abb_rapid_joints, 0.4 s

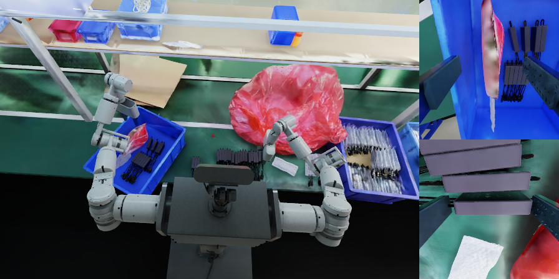R joints -38 70 44 -73 47 103 -50, 458 -292 37, 0 -1 -100, 100 -8 0, 87. L joints -153 -71 119 -70 -41 121 3, 527 495 240, -1 0 -100, -41 -91 1, 68. Camera -175 39 1275, 51 1 -86, 5 -100 2
T_ROB_R: MoveAbsJ [-38.1,70.2,43.5,-73.4,46.7,102.7,-50.4], vmax, fine, tool0;
T_ROB_R: g_MoveTo 87.0;
T_ROB_L: MoveAbsJ [-152.8,-71.4,119.0,-69.6,-40.7,120.9,2.8], vmax, fine, tool0;
T_ROB_L: g_MoveTo 67.6;

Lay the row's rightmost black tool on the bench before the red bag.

T_ROB_R: g_MoveTo 60.2;
T_ROB_L: g_MoveTo 68.0;
